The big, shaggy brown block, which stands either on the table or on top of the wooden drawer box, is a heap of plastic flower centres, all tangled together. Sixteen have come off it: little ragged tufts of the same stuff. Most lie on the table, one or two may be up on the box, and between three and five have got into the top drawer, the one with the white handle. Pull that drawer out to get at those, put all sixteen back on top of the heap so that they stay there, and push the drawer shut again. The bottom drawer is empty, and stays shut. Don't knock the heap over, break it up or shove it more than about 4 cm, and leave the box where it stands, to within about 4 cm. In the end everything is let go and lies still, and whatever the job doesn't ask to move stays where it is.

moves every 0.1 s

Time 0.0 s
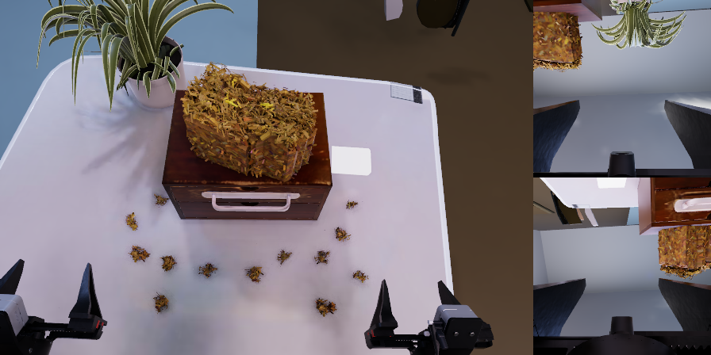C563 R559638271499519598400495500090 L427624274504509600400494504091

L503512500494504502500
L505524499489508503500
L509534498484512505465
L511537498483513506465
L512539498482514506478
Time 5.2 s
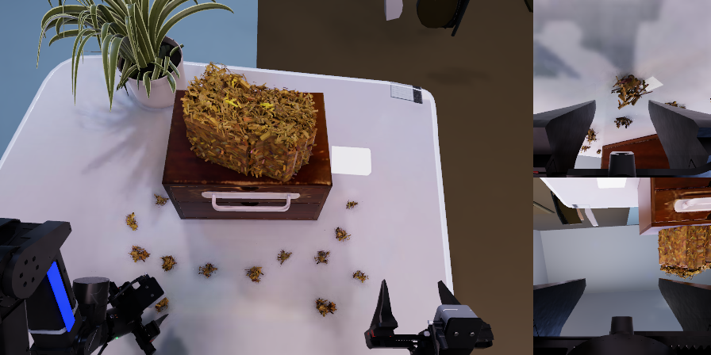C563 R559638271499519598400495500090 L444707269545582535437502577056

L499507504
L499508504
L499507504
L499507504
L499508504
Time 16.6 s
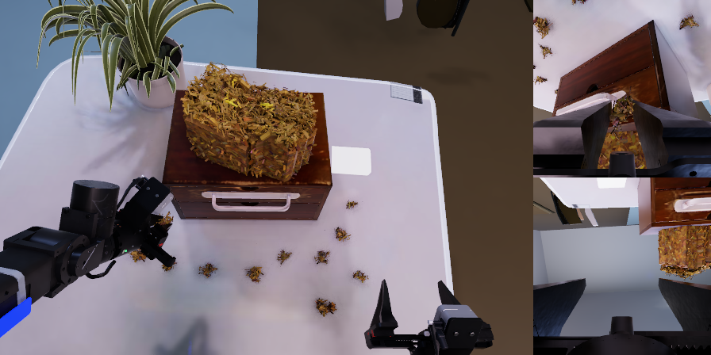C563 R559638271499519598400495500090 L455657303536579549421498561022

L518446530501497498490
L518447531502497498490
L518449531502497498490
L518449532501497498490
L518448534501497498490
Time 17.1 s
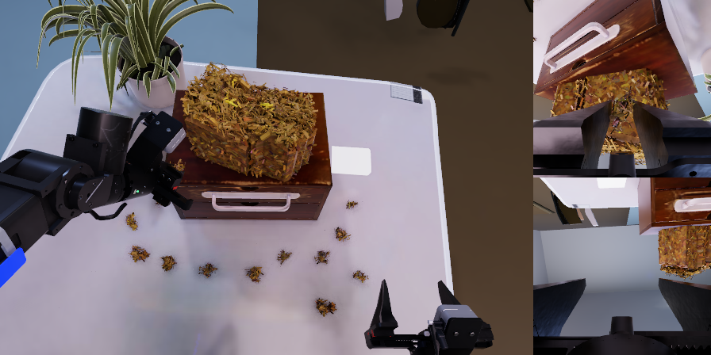C563 R559638271499519598400495500090 L464632318535577553418498557022

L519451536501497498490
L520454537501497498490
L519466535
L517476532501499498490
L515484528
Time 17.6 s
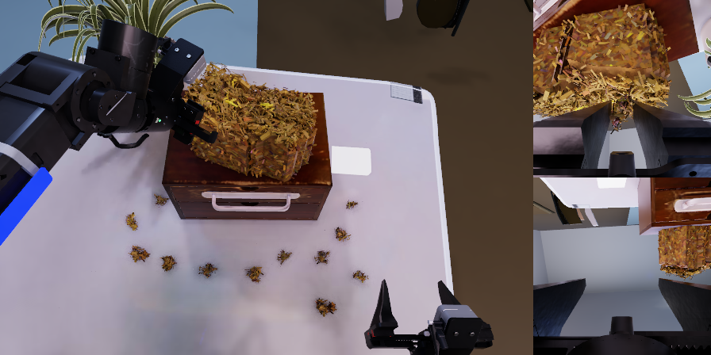C563 R559638271499519598400495500090 L473616335535576555416499554022

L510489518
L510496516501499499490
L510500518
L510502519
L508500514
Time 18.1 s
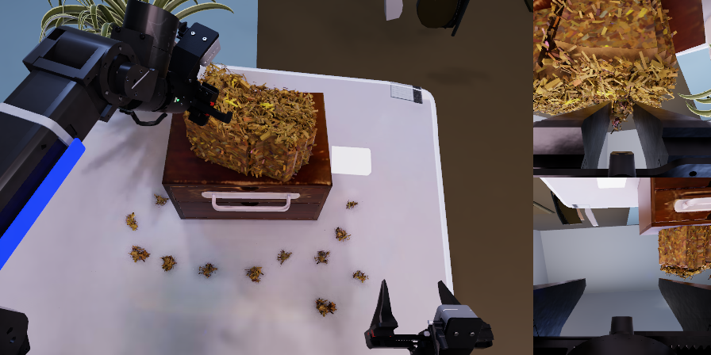C563 R559638271499519598400495500090 L477617343534577554415500553022

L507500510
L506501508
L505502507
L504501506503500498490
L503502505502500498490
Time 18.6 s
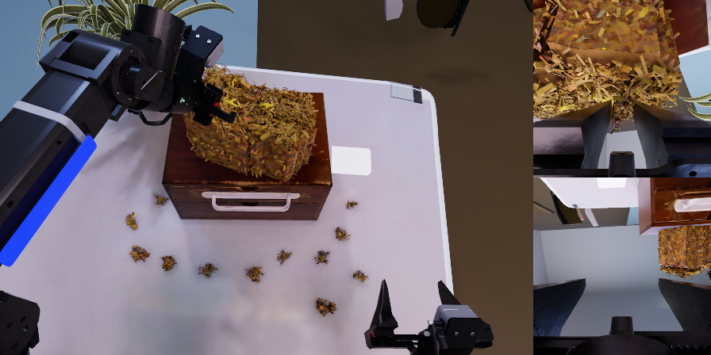C563 R559638271499519598400495500090 L477621344533577554415500553022

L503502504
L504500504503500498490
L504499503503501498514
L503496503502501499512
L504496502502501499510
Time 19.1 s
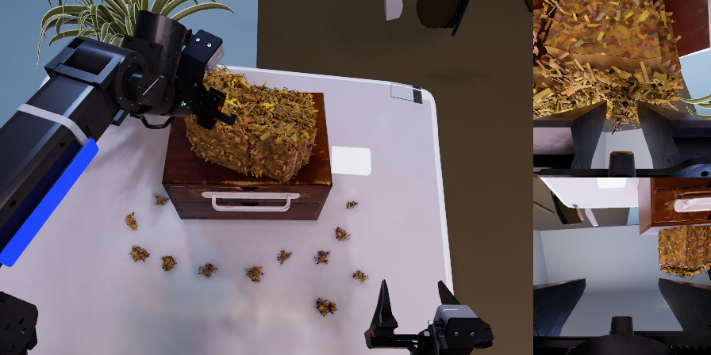C563 R559638271499519598400495500090 L477622345534577555415500552032

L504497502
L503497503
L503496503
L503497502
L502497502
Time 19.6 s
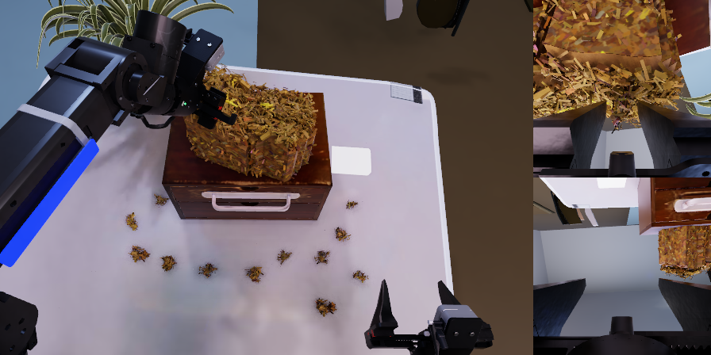C563 R559638271499519598400495500090 L478622345534576555415500553033

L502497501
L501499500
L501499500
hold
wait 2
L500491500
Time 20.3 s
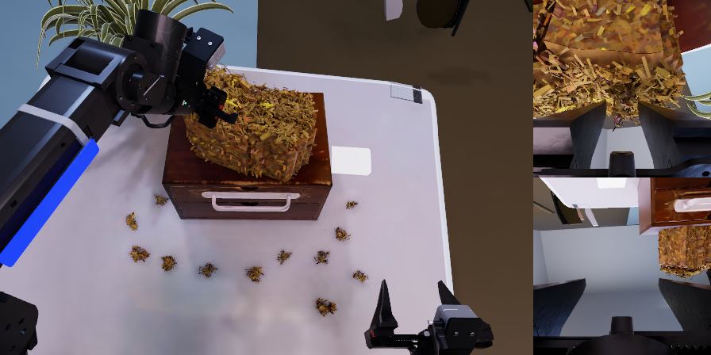C563 R559638271499519598400495500090 L478621345535575556415500553033

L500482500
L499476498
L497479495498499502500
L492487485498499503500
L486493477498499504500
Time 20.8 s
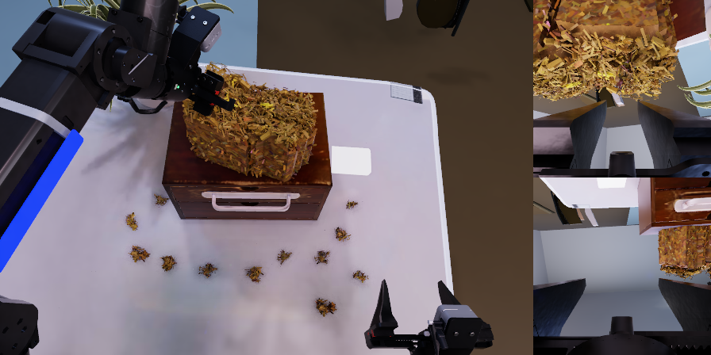C563 R559638271499519598400495500090 L477611342534576556415499553033

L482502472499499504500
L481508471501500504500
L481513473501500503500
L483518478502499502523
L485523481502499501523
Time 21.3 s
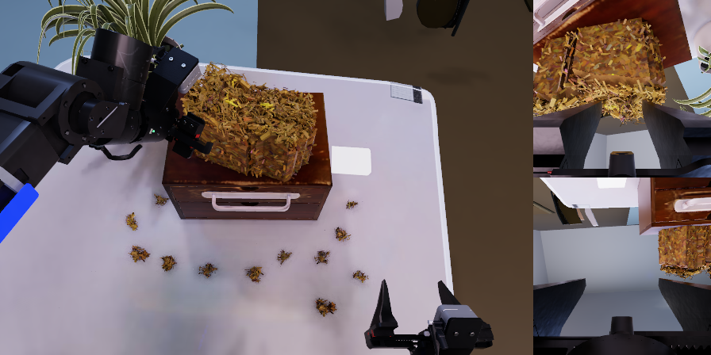C563 R559638271499519598400495500090 L469618328531578554415497553048

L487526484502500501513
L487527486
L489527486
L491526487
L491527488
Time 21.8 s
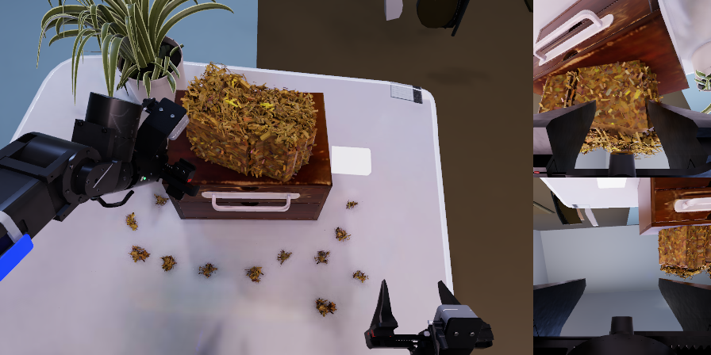C563 R559638271499519598400495500090 L463633320530578554415496553055

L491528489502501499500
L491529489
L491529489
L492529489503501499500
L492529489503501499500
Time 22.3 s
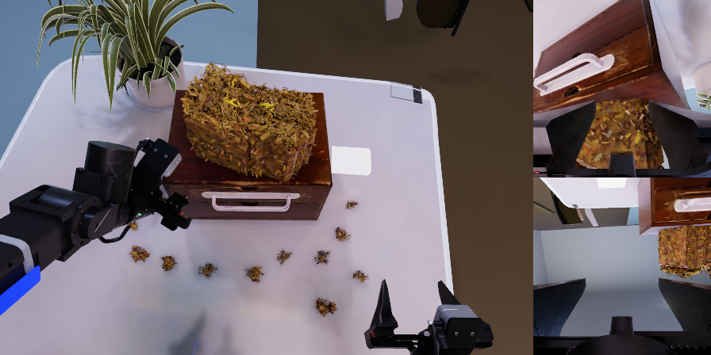C563 R559638271499519598400495500090 L458649313532578554415497553055

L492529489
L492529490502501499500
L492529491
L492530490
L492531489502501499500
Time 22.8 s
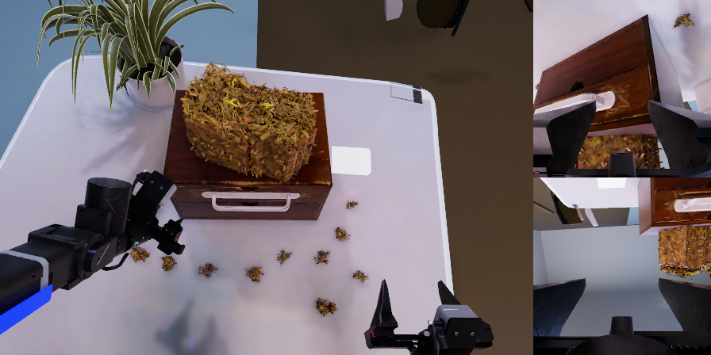C563 R559638271499519598400495500090 L454665306533577555416498554055

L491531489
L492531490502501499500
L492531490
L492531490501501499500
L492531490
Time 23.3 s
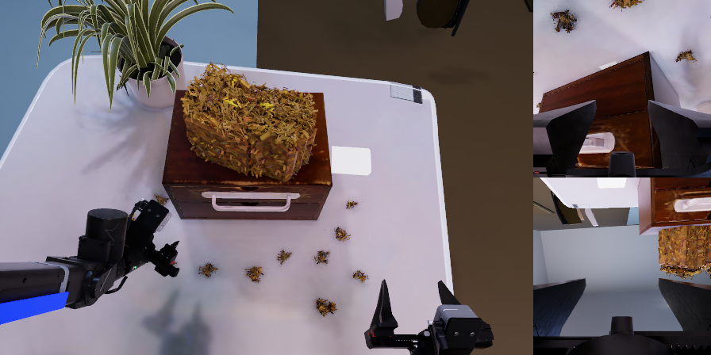C563 R559638271499519598400495500090 L450681300534577554416499554055

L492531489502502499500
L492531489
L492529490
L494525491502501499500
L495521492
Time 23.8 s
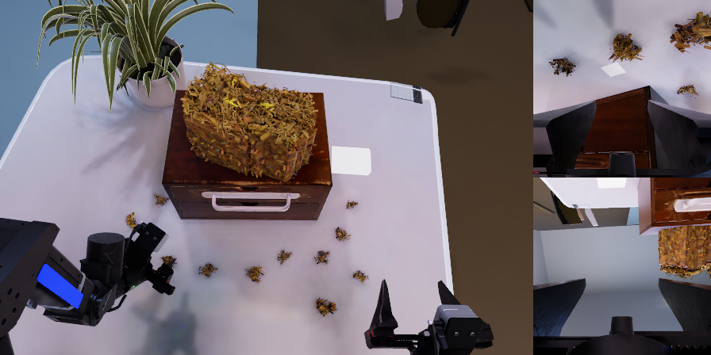C563 R559638271499519598400495500090 L446696295536576554417500555055

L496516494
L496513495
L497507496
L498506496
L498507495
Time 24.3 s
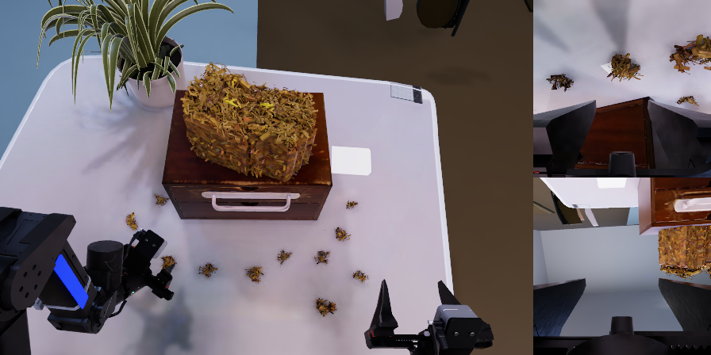C563 R559638271499519598400495500090 L445701294536575555417500556055

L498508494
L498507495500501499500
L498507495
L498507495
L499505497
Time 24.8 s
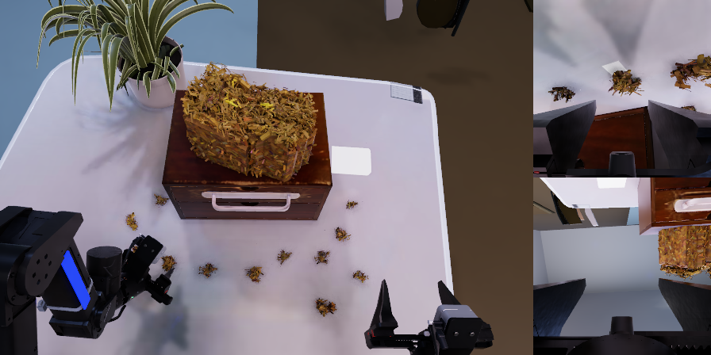C563 R559638271499519598400495500090 L444705292537575555417500556055

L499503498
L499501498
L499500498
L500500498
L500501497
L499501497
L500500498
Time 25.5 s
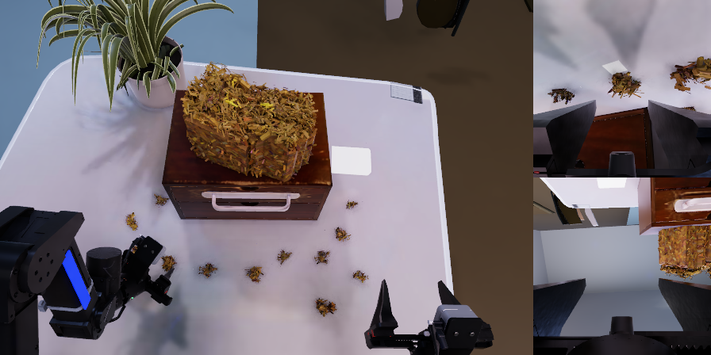C563 R559638271499519598400495500090 L444705292538575555417500556055

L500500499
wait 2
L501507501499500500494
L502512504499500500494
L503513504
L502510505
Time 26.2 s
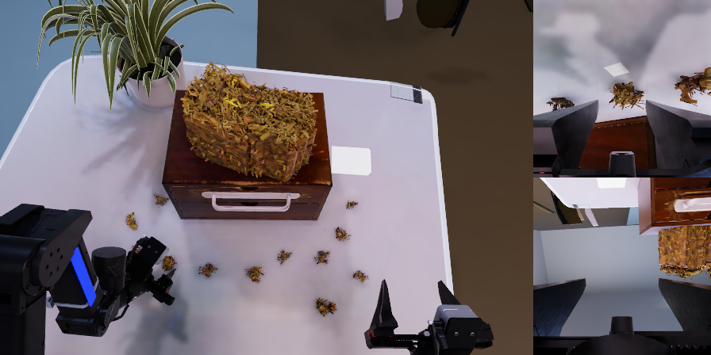C563 R559638271499519598400495500090 L445709292538575553418501557050

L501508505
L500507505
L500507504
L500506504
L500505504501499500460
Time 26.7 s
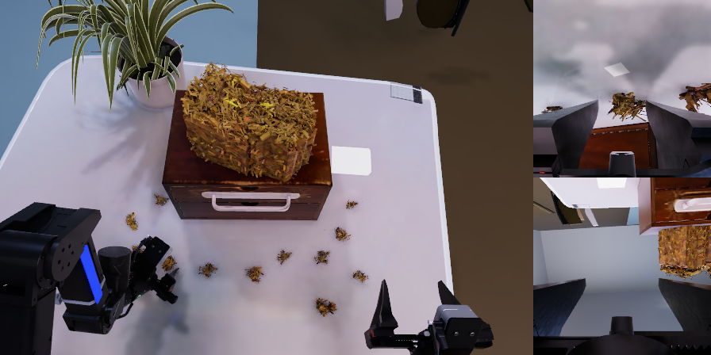C563 R559638271499519598400495500090 L445712294538575554418501557043

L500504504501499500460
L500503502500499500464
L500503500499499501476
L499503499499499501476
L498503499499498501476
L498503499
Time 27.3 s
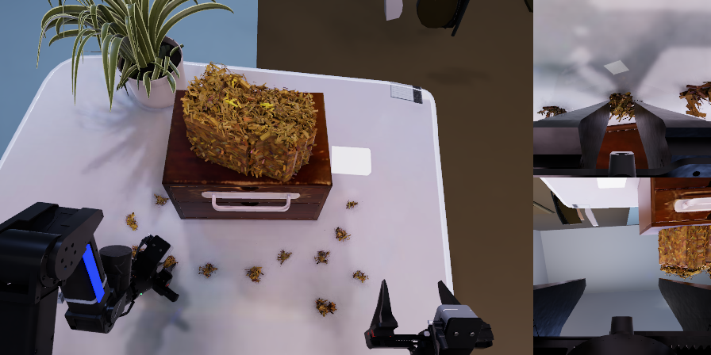C563 R559638271499519598400495500090 L446712295539574555418500557025

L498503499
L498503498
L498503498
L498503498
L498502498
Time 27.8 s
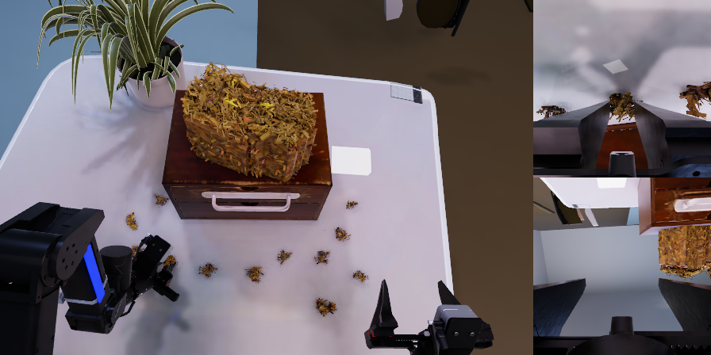C563 R559638271499519598400495500090 L446712295538574555418500557025

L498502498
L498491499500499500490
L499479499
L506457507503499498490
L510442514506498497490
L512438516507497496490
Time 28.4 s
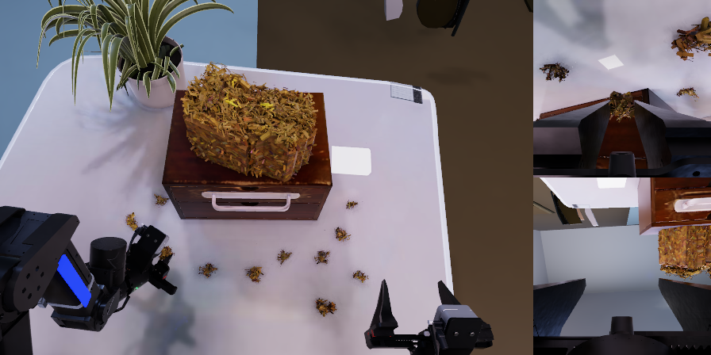C563 R559638271499519598400495500090 L447696298537572559416499554025

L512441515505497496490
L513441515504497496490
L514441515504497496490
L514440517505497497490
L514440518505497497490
